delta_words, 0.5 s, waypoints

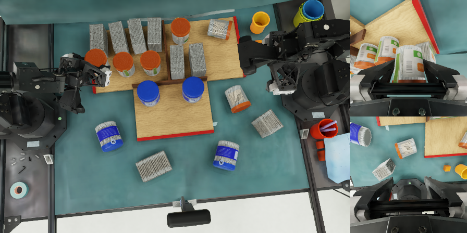R 244 701 268, -7 100 0, -8 0 100, 67. L -255 828 354, 25 79 56, -92 1 39, 59. Camera 930, -1 98 21, 100 1 0

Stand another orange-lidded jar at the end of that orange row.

R right 0 tipaway 0 open 1 L down 48 away 2 tipleft 1 close 21
